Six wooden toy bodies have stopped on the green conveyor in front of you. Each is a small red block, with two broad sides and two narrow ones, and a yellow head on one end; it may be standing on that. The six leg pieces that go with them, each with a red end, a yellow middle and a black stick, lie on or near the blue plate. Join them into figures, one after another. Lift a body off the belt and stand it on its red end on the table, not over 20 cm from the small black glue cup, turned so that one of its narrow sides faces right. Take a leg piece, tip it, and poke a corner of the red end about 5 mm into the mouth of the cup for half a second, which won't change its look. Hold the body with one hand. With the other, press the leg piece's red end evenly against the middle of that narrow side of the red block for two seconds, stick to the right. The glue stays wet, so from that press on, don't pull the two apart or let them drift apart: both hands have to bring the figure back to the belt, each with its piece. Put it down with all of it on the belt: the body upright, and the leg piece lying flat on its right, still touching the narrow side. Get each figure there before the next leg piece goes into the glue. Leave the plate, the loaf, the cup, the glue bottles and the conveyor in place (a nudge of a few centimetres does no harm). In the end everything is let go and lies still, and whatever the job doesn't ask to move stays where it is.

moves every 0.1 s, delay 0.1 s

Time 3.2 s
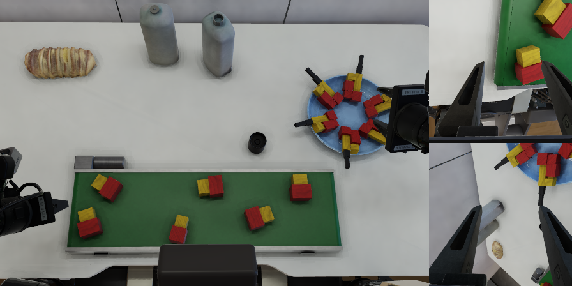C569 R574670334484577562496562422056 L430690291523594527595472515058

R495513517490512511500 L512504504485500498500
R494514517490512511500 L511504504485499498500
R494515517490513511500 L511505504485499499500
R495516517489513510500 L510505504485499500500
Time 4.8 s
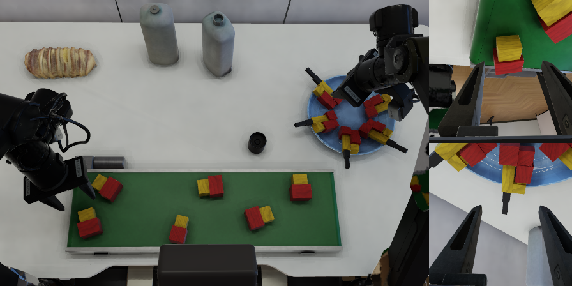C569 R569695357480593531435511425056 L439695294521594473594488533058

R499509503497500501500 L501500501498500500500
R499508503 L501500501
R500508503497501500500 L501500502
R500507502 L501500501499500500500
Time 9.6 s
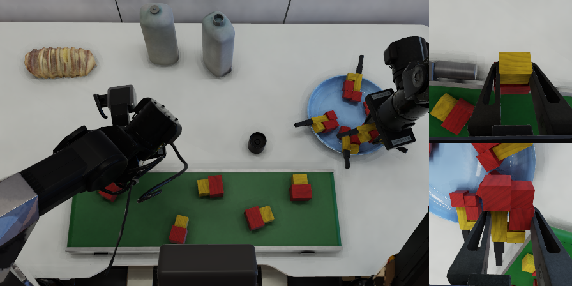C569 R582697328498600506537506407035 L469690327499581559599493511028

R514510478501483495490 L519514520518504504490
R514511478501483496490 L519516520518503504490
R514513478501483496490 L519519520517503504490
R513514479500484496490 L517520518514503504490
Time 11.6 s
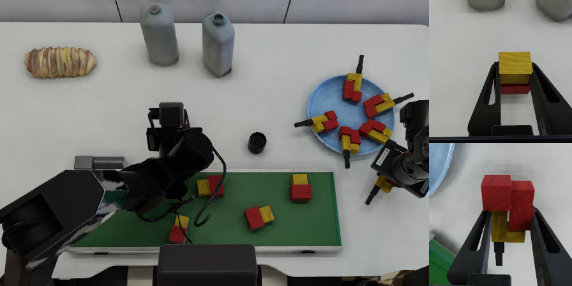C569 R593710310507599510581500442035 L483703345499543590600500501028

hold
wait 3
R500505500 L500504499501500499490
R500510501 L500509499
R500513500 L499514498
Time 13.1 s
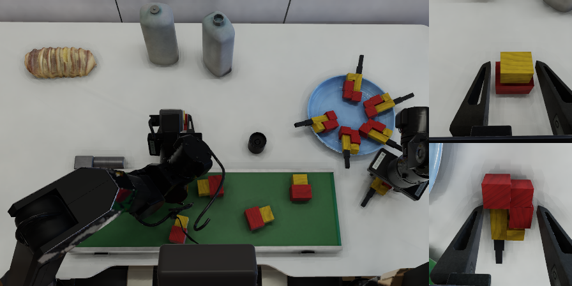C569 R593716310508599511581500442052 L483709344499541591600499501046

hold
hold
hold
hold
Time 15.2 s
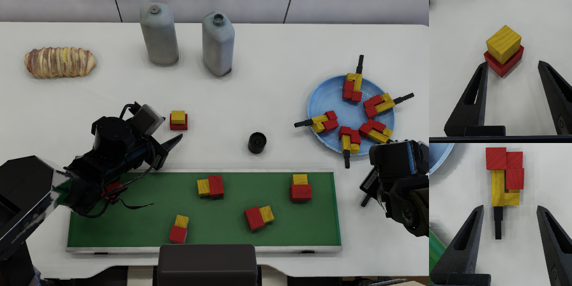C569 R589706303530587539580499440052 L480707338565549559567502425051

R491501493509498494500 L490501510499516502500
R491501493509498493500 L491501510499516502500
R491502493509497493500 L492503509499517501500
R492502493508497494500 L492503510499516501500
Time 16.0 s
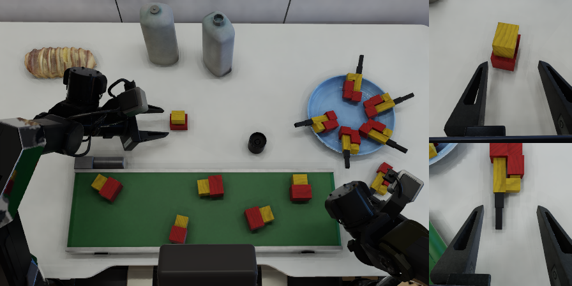C569 R585707299542571557581501441052 L476707341583553517519502402051

R498500500 L494505508497515501500
L495506508497511501500
L496507507498507501500
L498506504499503501500
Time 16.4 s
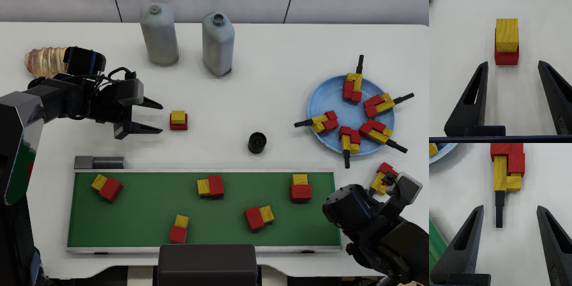C569 R585707299541570558581501441052 L475708342584554501501501400051

L499504503
L499502501
hold
hold
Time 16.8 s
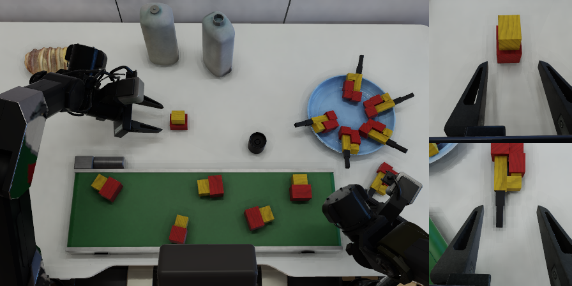C569 R585707299541570558581501441052 L474708343584554500500500400051

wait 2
R502505503
R504509507
R509514509
R511516511
R511516509
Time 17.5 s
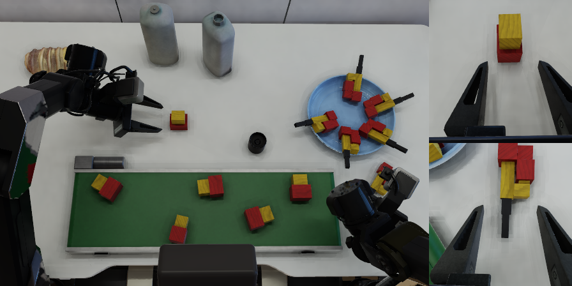C569 R586710303540570560582501443052 L474708343584554500501500400051

R510515507
R509512505
R508510504
R506508503
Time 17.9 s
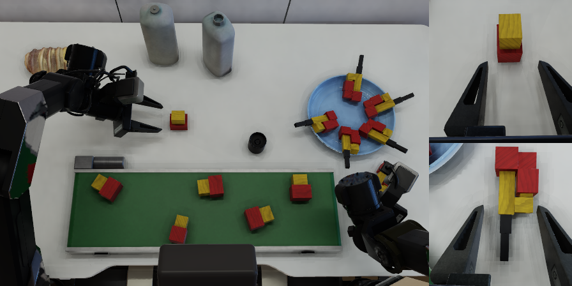C569 R589715306540570559582501443052 L474708343584554500501500400051

R505506502
R504504500
R503502499
R502501498499500500460
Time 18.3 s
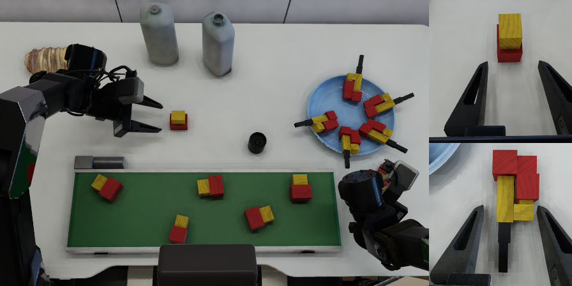C569 R590716307541570559582501442052 L474708343584554500501500400051

R501501499499500500460
R502501499499501500462
R502501499500501500469
R501500499500500500469
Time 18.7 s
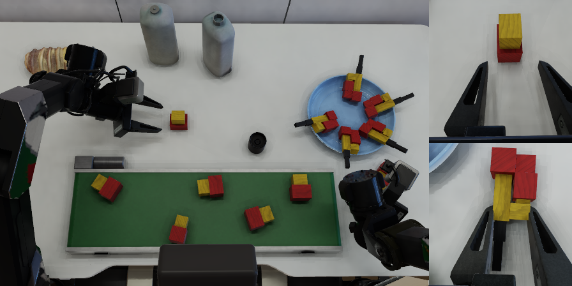C569 R590716307541570559582501442032 L474708343584554500501500400051

R501501499500500499469
R501497499
R500493499
R498484500
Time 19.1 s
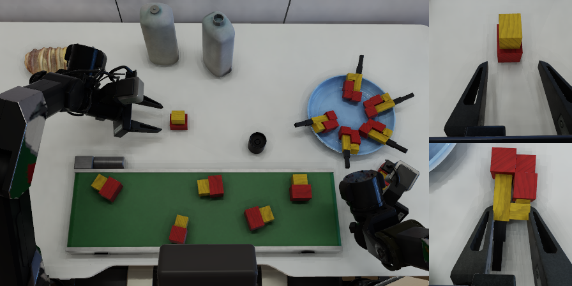C569 R590716306542571557582499442032 L474708343584554500501500400051

R497475504500499500490
R489466509498493498490
R482463513496487496490
R476466515495484495490
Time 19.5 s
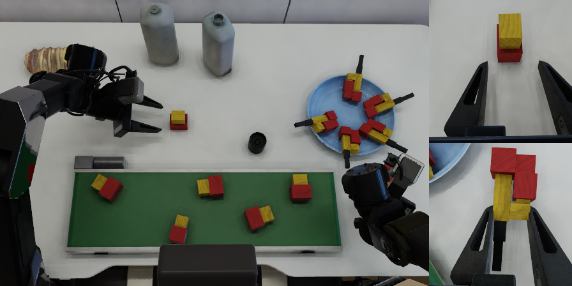C569 R588705307540572556586492449032 L474708343584554500501500400051

R474470515494484495490
R473475515493483495490
R473477515492483494490
R474479514492483494490
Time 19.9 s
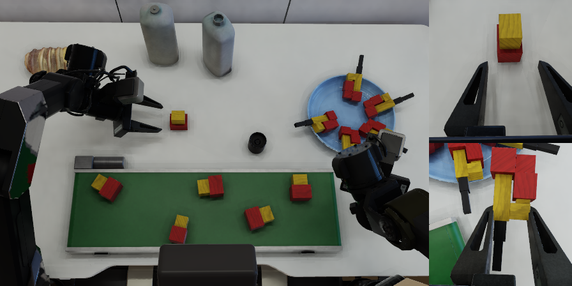C569 R579695312534576556594480471032 L474708343584554500501500400051

R474481514492483494490
R474483514492484494490
R474485514492484494490
R474487514492483494490
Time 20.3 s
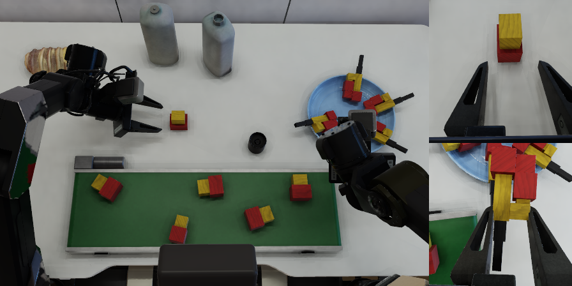C569 R569689317528580553595469497032 L474708343584554500501500400051

R474489514492483494490
R474491513492484494490
R474493513492484494490
R474495513492483494490
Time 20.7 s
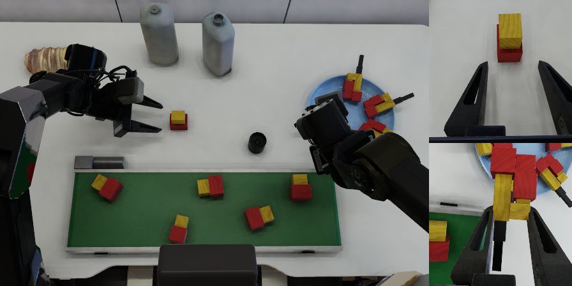C569 R560686321524584549589461523032 L474708343584554501501500400051

R474497513492483494490
R474499513492484494490
R473500513492484494490
R473503513492484494490
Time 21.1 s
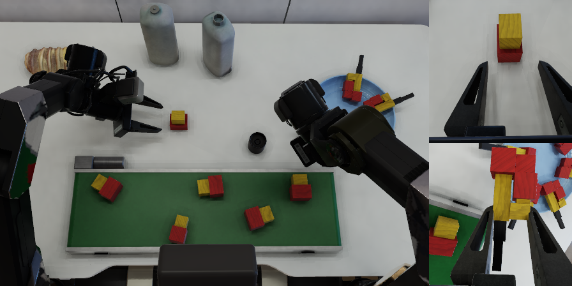C569 R551685326521588543577458547032 L474708343584554501501500400051

R475504512492484494490
R483503508495490496490
R485503507497492497490
R486503506496491497490
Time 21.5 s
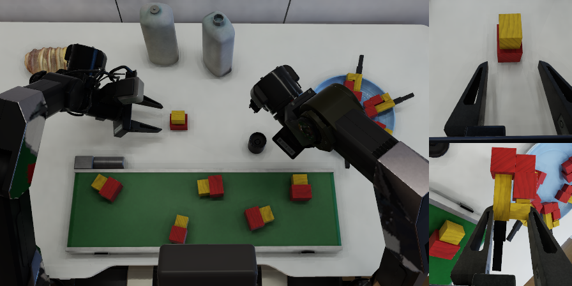C569 R545687329521590539565458563032 L474708343584554501501500400051

R486503506496492498490
R488504505497493498490
R491502503498495498490
R492502502498496498490
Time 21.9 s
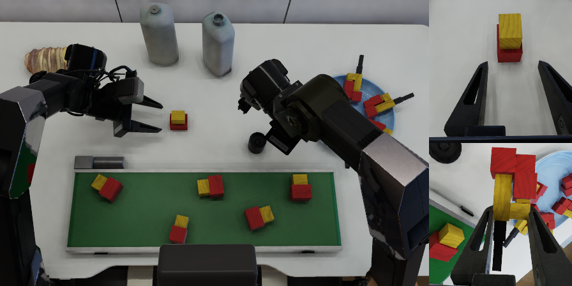C569 R541689331521591536558459570032 L474708343584554501501500400051

R492503502498496499490
R491504503498495499490
R491504503498495498490
R493502502499497499490
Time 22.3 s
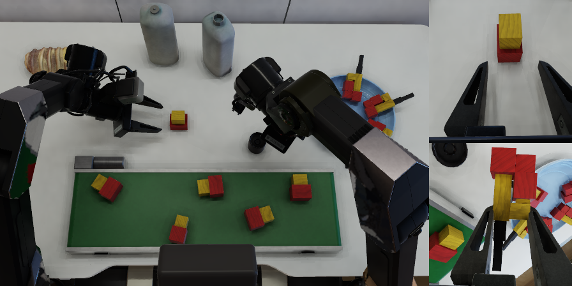C569 R539690332521592534554460574032 L474708343584554501501500400051

R495501501
R497500500
R497499499
R497499499
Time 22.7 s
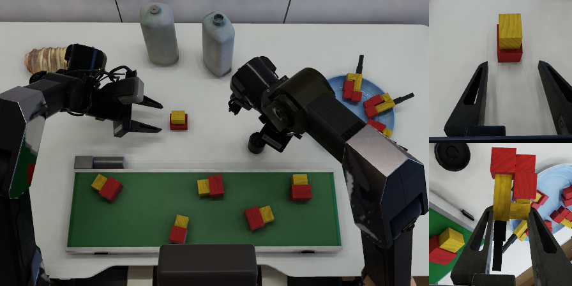C569 R538691332521592534552460575032 L474708343584554501501500400051

R497499499
R498499500
hold
hold
hold
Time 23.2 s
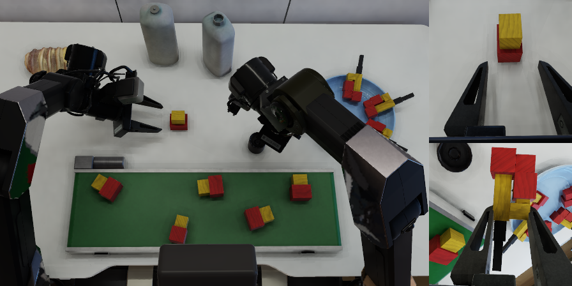C569 R538690332521592534552460575032 L474708343584554501501500400051

hold
R497503496500499500490
R495506492499498500490
R492508487
R491508486499499500490
R491507487498499500490
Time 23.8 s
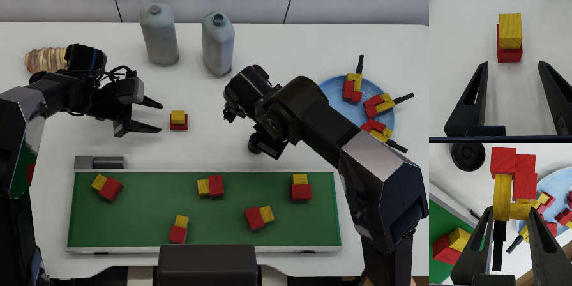C569 R535693328520592533550461577032 L474708343584554501501500400051

R494505491
R497507495
R499509497499499500490
R499509498
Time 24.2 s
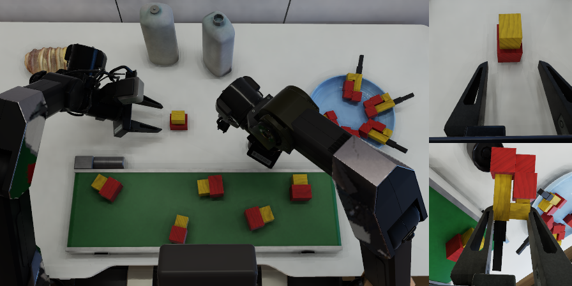C569 R533695326520593532550462578032 L474708343584554501501500400051

R499508498
R499506499
R500506499
R500507500
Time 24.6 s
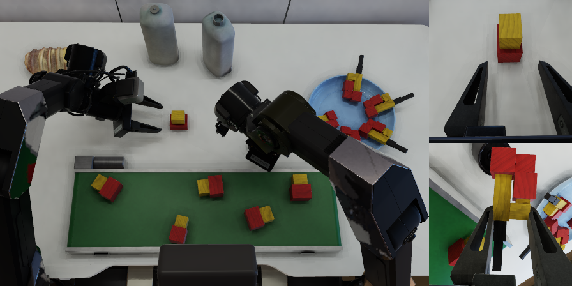C569 R533698325519593532549463579032 L474708343584554501501500400051

R501506500
R500503500
hold
hold
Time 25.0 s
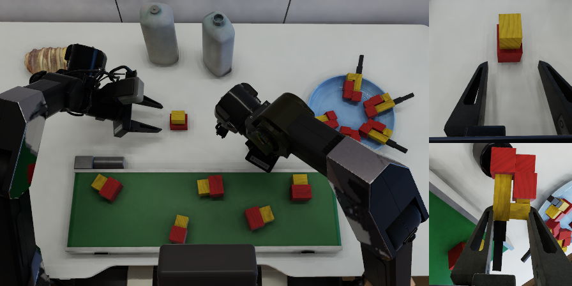C569 R533699325520593532549463579032 L474708343584554501501500400051

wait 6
R501495500
R501489500
R497481502499498503490
R494478505499496505490
R490488510499492509490
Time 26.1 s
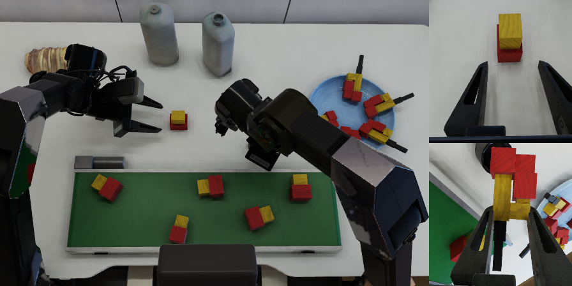C569 R531694325516594531548465580032 L474708343584554501501500400051

R488500513498490513490
R488507515498490514490
R489509515498490514490
R488510515498489514490
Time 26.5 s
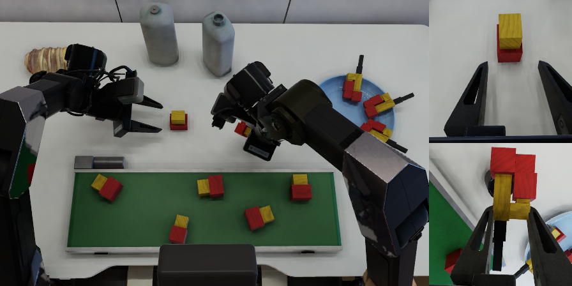C569 R524695330491596528538477589032 L474708343584554501501500400051

R489511515497489514490
R488514515497489514490
R488516516497489513490
R489518515497489513490
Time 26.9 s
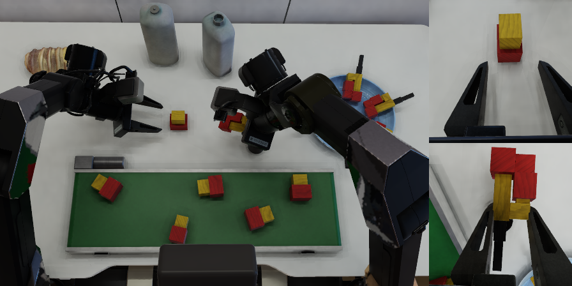C569 R517699335467592521525487596032 L474708343584554501501500400051

R488518516497490514490
R489519516497490514490
R490519515497490512490
R495514511497494507490
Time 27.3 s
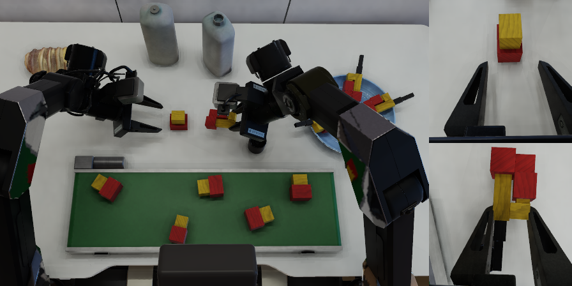C569 R511705339446584509510495599032 L474708343584554501501500400051

R495511510498495506490
R494508509499494507490
R495508510500495507490
R497509509499497506490
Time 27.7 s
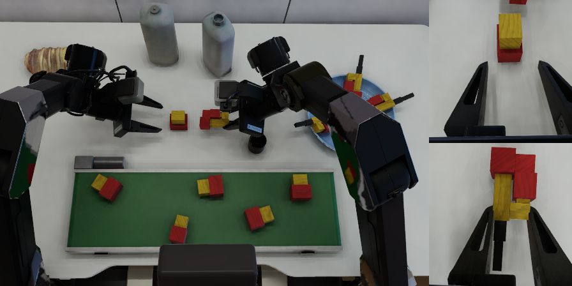C569 R508709342439579502501498600032 L474708343584554501501500400051

R498506507500498504490
R498505507500498503490
R498504506500497503490
R498505506500497504490
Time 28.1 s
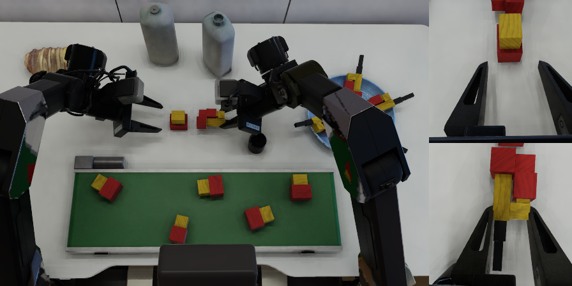C569 R506711344434575499497499600032 L474708343584554501501500400051

R499506505499498504490
R500505505
R501501505
R501499503
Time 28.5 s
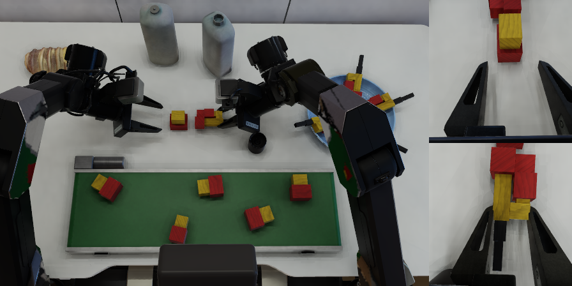C569 R506714344432573496495501600032 L474708343584554501501500400051

R502498503
R502498502
R502499502
R501499502
hold
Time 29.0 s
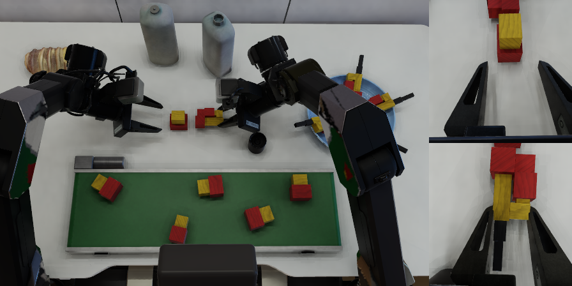C569 R506714345432573497495500600032 L474708343584554501501500400051

hold
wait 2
R498503499 L505503501
R495505499 L510506501
R493507498499500500490 L515510501
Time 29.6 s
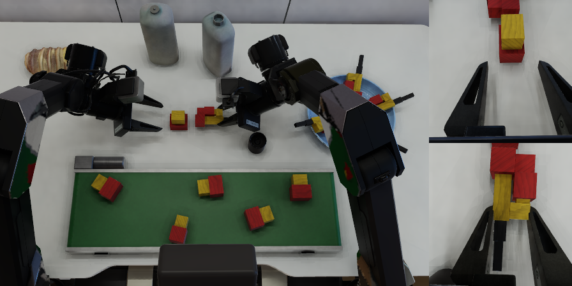C569 R505713345431573498495499600032 L475709344584554502502501400051

R493508497 L518513499498501500500
R494507496 L518513498
R496504497 L515513498
R498502498 L509508498
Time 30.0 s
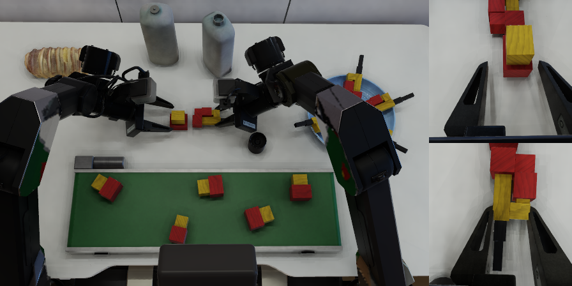C569 R504715345431573497496500600032 L481712344584554501501500400051

R499502498 L508507498
R498501498 L508506499
R498501498 L507505498
R499501498 L505504498
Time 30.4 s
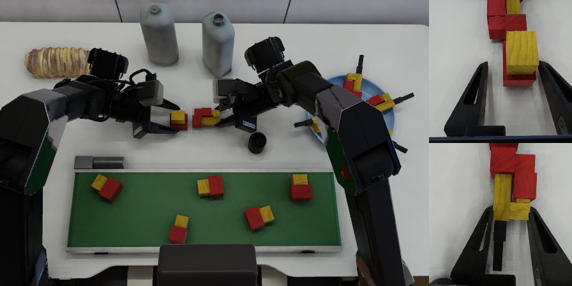C569 R504715345431573497496500600032 L484714344584554500501500400051

L505504499
L504503499
L503503498
L501502499500500501460
